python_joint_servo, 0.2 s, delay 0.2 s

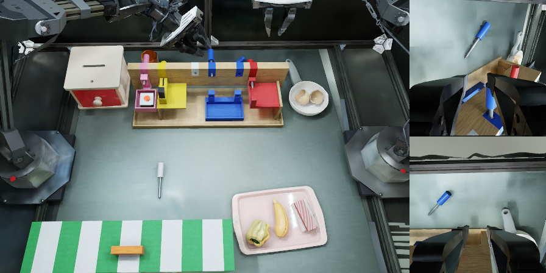R joints -55 24 -17 4 87 37, 355 -190 139, -12 1 -99, -3 -100 -1, 24. L joints 50 30 -3 -55 49 -5, 328 11 99, -12 -73 -67, 0 -68 73, 24. Camera -289 26 770, 44 -1 -90, -2 -100 1
right.servo_j([-0.954, 0.424, -0.295, 0.075, 1.515, 0.652])
right.gripper.move(0.024)
left.servo_j([0.879, 0.525, -0.057, -0.967, 0.851, -0.093])
left.gripper.move(0.024)

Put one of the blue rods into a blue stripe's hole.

right.gripper.move(0.023)
left.servo_j([0.863, 0.515, -0.043, -0.973, 0.847, -0.083])
left.gripper.move(0.023)
